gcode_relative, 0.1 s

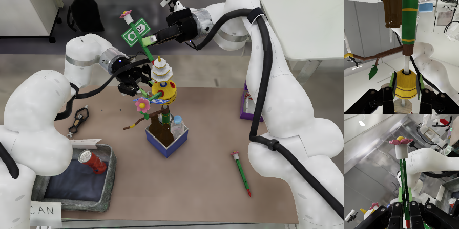R 572 56 450, -54 83 14, 49 45 -75, 9. L 522 53 283, -71 -70 1, 70 -71 1, 39. Camera 28 -5 952, 51 -2 -86, -2 -100 0

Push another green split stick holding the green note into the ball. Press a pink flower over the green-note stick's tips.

T1 G91 G1 X-3.5 Y1.2 Z-0.9 A0.2 B-0.9 C0.3 S0.0
T2 G91 G1 X0.0 Y0.0 Z0.0 A0.0 B0.0 C0.0 S37.9
